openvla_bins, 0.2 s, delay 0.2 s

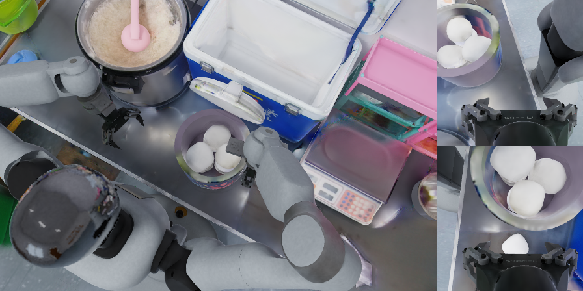R 106 73 1215, -1 22 98, 33 -92 21, 101. L -277 -23 1207, 31 52 80, -68 71 -19, 101. Camera 1397, 0 -26 -97

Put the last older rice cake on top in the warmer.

153 140 161 123 139 82 255 128 128 128 128 128 128 255
